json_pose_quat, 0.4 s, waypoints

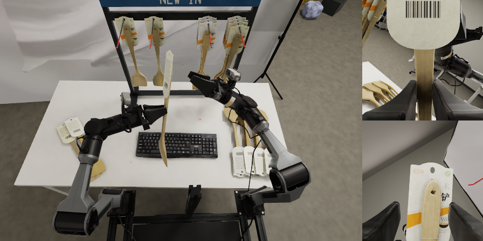R 293 -18 547, 20 86 47, 84 9 -53, 50. L 228 86 459, 36 -93 -1, -79 -31 52, 17. Camera -146 24 1016, 51 0 -86, 0 -100 0
{"right": {"position": [0.293, -0.018, 0.547], "rotation": [0.718, -0.483, -0.177, -0.470], "gripper": 0.050}, "left": {"position": [0.228, 0.086, 0.459], "rotation": [0.541, 0.673, -0.227, 0.450], "gripper": 0.017}}

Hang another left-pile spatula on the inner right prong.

{"right": {"position": [0.283, -0.009, 0.552], "rotation": [0.740, -0.467, -0.192, -0.444], "gripper": 0.049}, "left": {"position": [0.221, 0.077, 0.481], "rotation": [0.563, 0.644, -0.245, 0.456], "gripper": 0.000}}
